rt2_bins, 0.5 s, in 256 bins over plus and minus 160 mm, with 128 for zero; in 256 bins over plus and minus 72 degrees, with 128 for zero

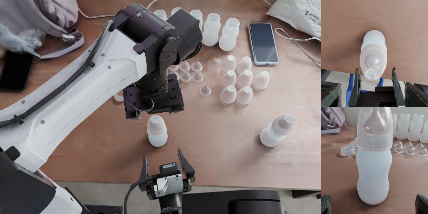R 155 29 57, 96 26 -10, 26 -97 3, 84. L 224 46 182, -2 2 -100, 21 -98 -2, 66. Camera -5 -1 704, 42 6 -91, 5 -100 -4

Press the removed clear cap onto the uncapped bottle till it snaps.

0 128 128 128 128 128 128 36 128 127 127 129 128 128 84
